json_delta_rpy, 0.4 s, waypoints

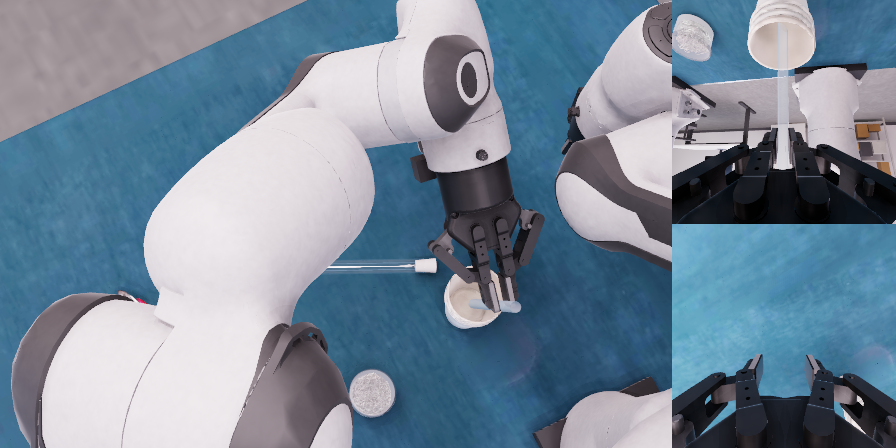R 323 -324 163, 0 0 -100, -92 40 0, 44. L 222 -158 206, -84 10 -54, -11 -99 -1, 11. Camera 128 83 1112, 25 -12 -96, -42 -91 0

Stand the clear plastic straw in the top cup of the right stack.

{"right": {"grip": 0.51}, "left": {"position": {"x": 8.6, "y": 1.9, "z": -29.2}, "rotation": {"roll": -0.6, "pitch": -0.4, "yaw": -2.0}, "grip": 0.00}}
